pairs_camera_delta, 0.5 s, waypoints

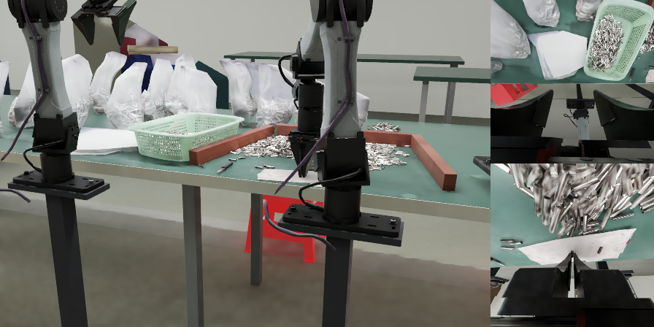R 133 18 1097, 0 97 25, 90 11 -43, 4. L -359 -321 1240, 15 72 67, 94 11 -33, 87. Camera 340, 0 -96 -28

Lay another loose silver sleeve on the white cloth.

R: position x=-2 y=-2 z=-1 rotation rx=-0.3 ry=-0.5 rz=-0.1 grip=+17 | L: position x=+0 y=+0 z=+0
